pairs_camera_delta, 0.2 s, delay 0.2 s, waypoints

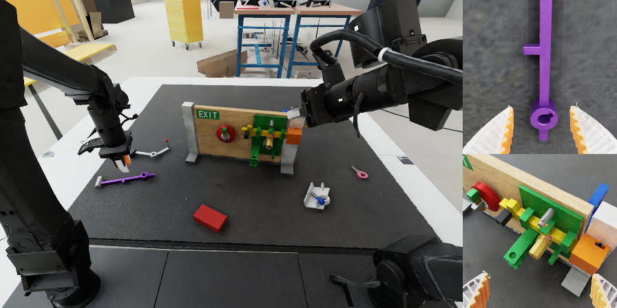R 158 -92 446, -32 0 95, 91 -26 31, 60. L -311 33 608, 0 77 64, -24 -62 74, 32. Camera 487, 0 -76 -65

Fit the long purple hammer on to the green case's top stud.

R: position x=-1 y=+0 z=+1 rotation rx=+0.0 ry=-0.1 rz=+0.1 grip=+1 | L: position x=+0 y=+16 z=+27 rotation rx=+0.3 ry=+0.1 rz=+0.3 grip=-1
